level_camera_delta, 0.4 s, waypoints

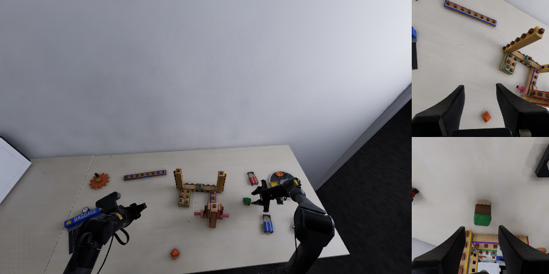R 284 901 411, -56 82 14, -13 9 -99, 45. L -269 700 257, 4 84 54, 87 -29 39, 46. Camera 971, 2 72 69, 100 -2 0

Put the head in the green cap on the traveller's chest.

R506505501491504507499 L500500500500500500499
